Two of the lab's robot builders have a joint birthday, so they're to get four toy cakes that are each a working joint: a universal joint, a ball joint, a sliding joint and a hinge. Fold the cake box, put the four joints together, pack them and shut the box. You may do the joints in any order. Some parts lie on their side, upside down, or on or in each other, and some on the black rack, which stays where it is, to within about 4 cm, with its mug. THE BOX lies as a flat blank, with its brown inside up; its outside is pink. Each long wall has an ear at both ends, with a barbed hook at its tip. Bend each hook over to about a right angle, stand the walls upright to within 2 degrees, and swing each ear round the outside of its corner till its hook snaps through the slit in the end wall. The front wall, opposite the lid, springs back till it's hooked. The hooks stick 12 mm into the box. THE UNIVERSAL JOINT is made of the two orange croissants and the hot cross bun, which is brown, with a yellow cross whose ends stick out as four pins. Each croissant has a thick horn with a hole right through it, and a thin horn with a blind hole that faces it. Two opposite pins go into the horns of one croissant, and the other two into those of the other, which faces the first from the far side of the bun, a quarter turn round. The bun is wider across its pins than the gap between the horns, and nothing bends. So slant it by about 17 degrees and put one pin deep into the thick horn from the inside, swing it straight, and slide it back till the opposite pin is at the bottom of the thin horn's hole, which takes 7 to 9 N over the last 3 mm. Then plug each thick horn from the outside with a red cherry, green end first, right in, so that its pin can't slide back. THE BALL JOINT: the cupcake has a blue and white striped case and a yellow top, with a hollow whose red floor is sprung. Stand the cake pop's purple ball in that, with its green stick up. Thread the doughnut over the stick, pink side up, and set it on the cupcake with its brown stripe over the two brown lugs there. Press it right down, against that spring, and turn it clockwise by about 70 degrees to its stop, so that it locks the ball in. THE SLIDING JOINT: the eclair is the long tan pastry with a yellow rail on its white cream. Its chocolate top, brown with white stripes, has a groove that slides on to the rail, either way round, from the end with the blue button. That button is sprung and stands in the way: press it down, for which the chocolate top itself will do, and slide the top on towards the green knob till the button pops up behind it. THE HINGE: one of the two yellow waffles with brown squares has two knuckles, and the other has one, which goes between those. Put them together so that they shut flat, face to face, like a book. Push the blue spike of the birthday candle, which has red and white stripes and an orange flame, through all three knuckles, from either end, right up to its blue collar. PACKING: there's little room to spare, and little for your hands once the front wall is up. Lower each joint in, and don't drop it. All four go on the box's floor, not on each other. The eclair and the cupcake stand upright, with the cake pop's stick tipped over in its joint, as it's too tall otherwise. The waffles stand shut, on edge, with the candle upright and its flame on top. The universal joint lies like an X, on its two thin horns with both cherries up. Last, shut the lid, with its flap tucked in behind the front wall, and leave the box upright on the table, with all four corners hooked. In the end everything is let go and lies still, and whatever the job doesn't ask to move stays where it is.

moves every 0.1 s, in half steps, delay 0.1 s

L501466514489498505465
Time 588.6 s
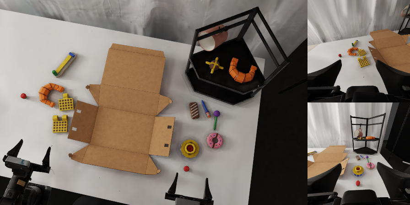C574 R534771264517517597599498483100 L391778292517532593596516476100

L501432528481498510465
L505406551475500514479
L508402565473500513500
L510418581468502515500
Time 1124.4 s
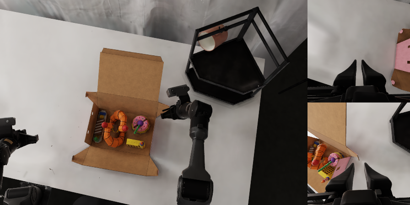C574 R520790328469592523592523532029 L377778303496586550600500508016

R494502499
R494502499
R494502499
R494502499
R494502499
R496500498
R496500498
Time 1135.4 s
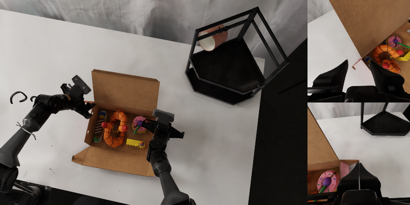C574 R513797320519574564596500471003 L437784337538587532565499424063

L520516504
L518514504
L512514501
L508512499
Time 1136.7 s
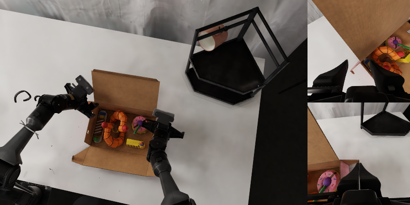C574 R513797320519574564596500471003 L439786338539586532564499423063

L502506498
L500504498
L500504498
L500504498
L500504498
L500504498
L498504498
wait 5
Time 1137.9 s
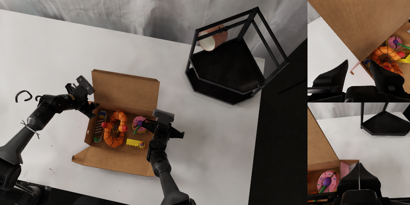C574 R513797320519574564596500471003 L440787337539586532564499423063

hold
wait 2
L500512500500502500500
L502520500
L502526500
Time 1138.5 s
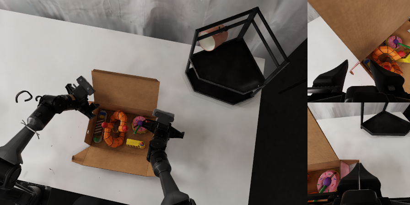C574 R513797320519574564596500471003 L440788337540586532563499423063

L500520500
L500514500
L502514500
L502516500
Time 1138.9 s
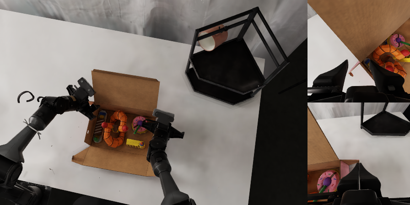C574 R513797320519574564596500471003 L440791337540586532563499423063

L502518500
L502518498500502502500
L502512498
L502506498
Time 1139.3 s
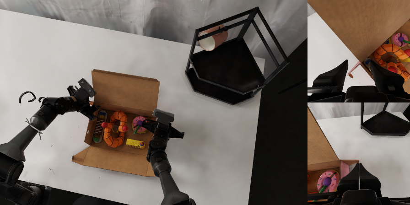C574 R513797320519574564596500471003 L440794337539586531563499422063

hold
hold
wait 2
L502502498500500500479
L505500494500500500479
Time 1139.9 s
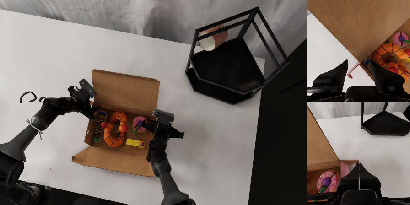C574 R513797320519574564596500471003 L440794337539587531563500422053

L505500494500496500487
L501500494500490500500
L494498495500476500500
L488498495498462500500
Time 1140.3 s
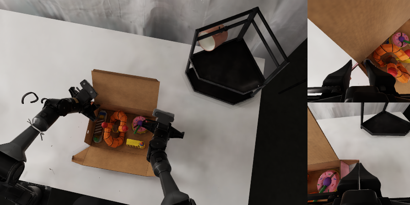C574 R513797320519574564596500471003 L441795337538586533566500425041

L485498492498454498500
L483498490498450498500
L483498490498450498500
L481500490496448498500
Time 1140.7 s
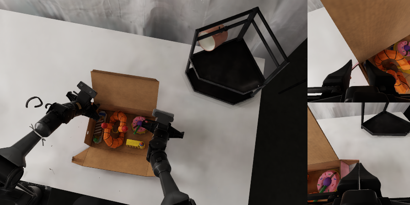C574 R513797320518574564596500472003 L440794336529586542582500443041

L479500490496446500500
L479500490496446500500
L479502492496446500492
L479502490496446500492
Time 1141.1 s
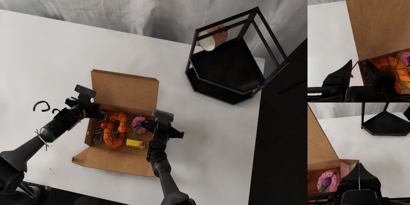C574 R513797320518574564596500472003 L439794335518586548594499467037

L485500492498460502489
L492498497500476502492
L502498498500490502488
L508498499500496500491
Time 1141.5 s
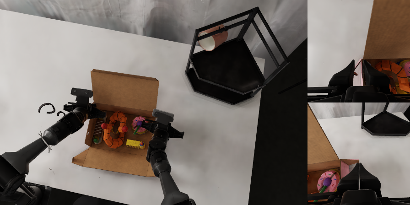C574 R513797320518574564596500472002 L437794334509586549599500483022

L514498499500498500491
L512498499500498500494
L512498499500498500492
L512498499500500500494
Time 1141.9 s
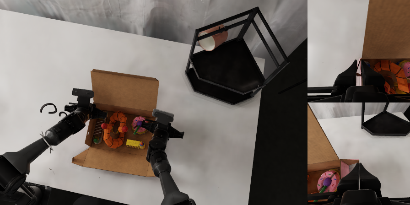C574 R513797320518574564596500472002 L438794333509587549599499484011

L510498501
L506498503
L506498503
L506498503
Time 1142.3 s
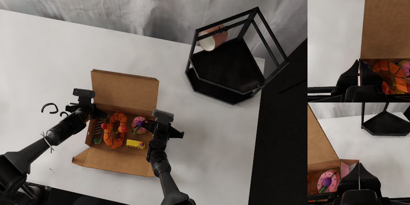C574 R513797320518574564596500472002 L439794333509587549599499484008

L506498503
L506498501
L504498500
hold
hold
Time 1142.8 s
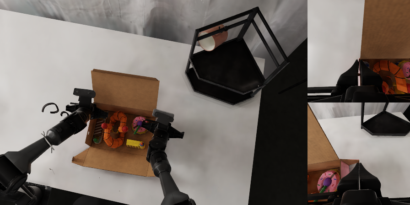C574 R513797320519574564596500472002 L439794333508587549599500484008

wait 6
L502498500500500500493
L502498500500500500493
hold
hold
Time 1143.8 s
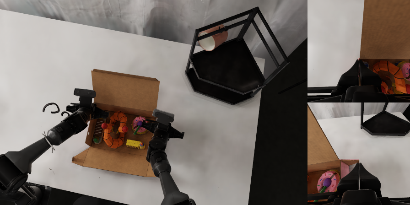C574 R513797320519574564596500471002 L439794333508587549599499485005

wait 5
R500500500500498500514
R500500500500498500514
R500500500500498500510
R502500500
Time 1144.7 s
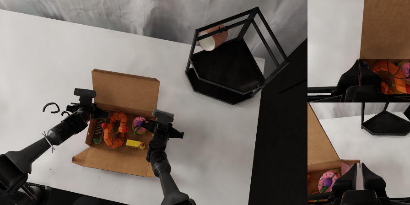C574 R513797320518574564596501472015 L440794333508587549599499484005

hold
hold
R498478480
R492456461
R489420485503492492500
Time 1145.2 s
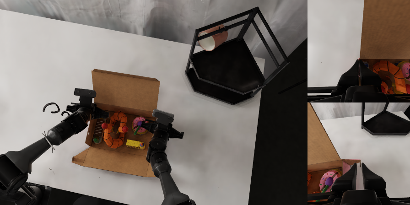C574 R512794318517574565596503472015 L440794333508587549599499484005

R492396517505486486500
R497400534500480482500
R501412534494476479500
R508444523484472478500
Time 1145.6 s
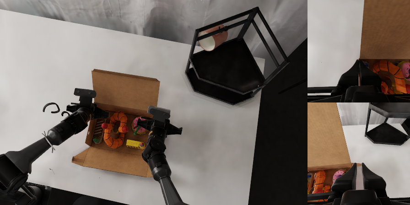C574 R509779322515572567598497481015 L440794333508587549599499484005

R509468515478470480500
R503492508471466483540
R497510506467462487540
R494520503467458491529
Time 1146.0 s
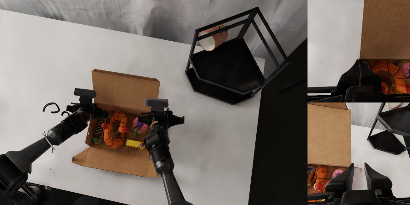C574 R509775325510579560599488500049 L440794333508587549599499484005

R490526501470456495509
R484528500474454499500
R482528502476452502500
R478526504480450504500
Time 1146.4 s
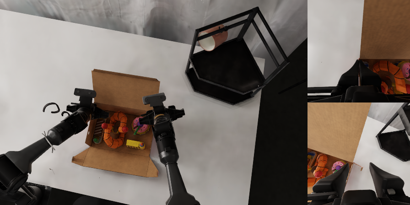C574 R507779325497588548596490525058 L440794333508587549599499484005

R478524504483452508500
R484518502489466507500
R488516503493476505500
R492516503496484504500
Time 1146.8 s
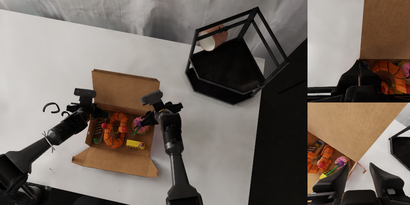C574 R504783326484591539589496545058 L440794333508587549599499484005

R496518504498488504500
R496518504498488504500
R496518504498488502500
R496520504498488502500
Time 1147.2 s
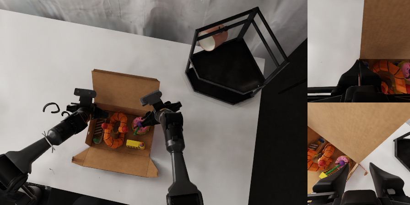C574 R503785326480591537586499550058 L440794333508587549599499484005

R498516502500492502500
R500510502
R502504502
R502504502
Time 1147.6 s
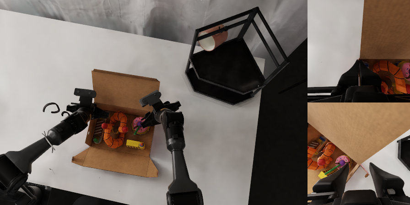C574 R502787326478591536585500553058 L440794333508587549599499484005

R504504502
R504504502
R504504502
R502504502
R502504502
R502504502
R502504500
